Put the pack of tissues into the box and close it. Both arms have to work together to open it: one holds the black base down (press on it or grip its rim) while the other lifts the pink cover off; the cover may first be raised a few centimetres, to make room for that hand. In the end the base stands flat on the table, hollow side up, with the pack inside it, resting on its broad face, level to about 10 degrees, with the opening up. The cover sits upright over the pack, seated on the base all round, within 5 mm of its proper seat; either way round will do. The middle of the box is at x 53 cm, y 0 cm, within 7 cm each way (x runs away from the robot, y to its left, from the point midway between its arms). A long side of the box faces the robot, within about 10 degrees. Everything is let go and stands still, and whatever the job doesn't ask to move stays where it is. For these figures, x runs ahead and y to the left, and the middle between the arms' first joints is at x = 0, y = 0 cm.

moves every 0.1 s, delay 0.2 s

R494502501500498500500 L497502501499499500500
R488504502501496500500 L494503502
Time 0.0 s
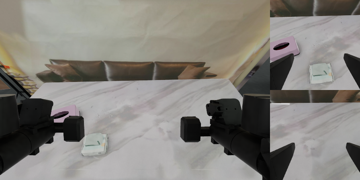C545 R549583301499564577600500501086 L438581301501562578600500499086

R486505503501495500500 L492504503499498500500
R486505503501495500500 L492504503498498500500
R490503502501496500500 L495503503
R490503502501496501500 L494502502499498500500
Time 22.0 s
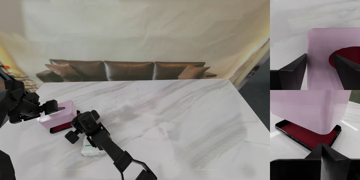C545 R410647334422538549553500585000 L373629335485592537593500538040

R499505501
R499504500
R500504500
R500504500
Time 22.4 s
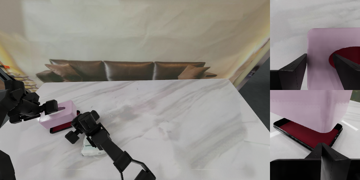C545 R409649334422538549553500585000 L373629335485592537593500538040

R500505500
R500506500
R499506499
R500507500
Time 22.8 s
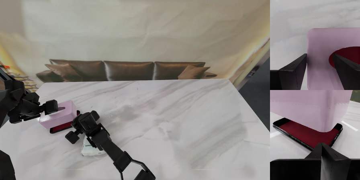C545 R409649334422537550553499585000 L373629335485592537593500538040

R500507500
R500500500500500500500
R500500500
R500504499
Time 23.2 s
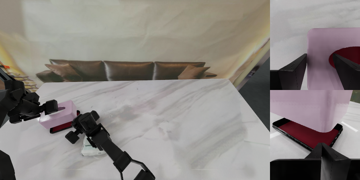C545 R409649335421537550553499585000 L373629335485592537593500538040

R500503500
R500504499
R500504498
R500504499
R500504500
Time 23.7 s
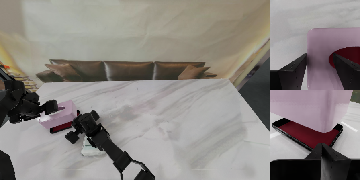C545 R409649335421536550553499585000 L373629335485592537593500538040

R500504499
R500504498
R500503499
hold
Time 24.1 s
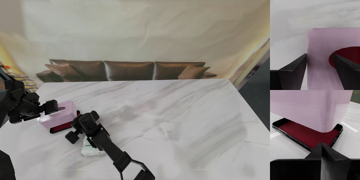C545 R409649335421536550553499585000 L373629335485592537593500538040

R500503500
R500502499
R501502500
hold
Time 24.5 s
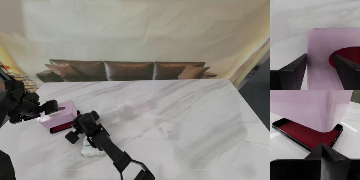C545 R409649335421536550553499585000 L373629335485592537593500538040

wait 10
R501502500
hold
hold
hold
hold
R501502501 L496489497502500501500
R501502501 L491477495504500502500
L491478491504500503500
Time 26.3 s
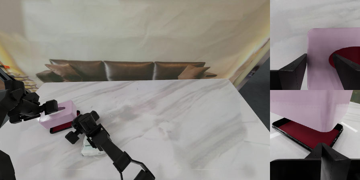C545 R409649335421536550553499585000 L372628335485591538593500538040

L494487489
L496496487
L495494488
L495492488501500501500
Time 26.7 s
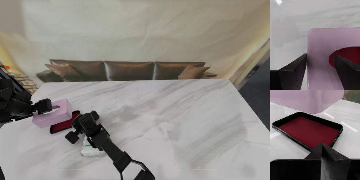C545 R409649335421536550553499585000 L369622331482590541593501538040

L495493487
L496493487501501501500
L496495491
L497499491
